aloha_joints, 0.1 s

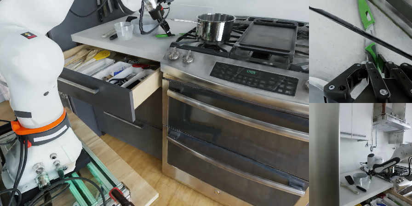R joints 14 48 16 -71 -48 128 -101, 784 265 20, 44 -24 -86, -47 -88 0, 18. Camera -61 -520 369, 55 59 -59, 73 -69 -2
[0.244, 0.839, 0.275, -1.234, -0.839, 2.235, -1.763, 0.19]

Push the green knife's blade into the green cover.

[0.242, 0.834, 0.268, -1.242, -0.845, 2.239, -1.748, 0.00]
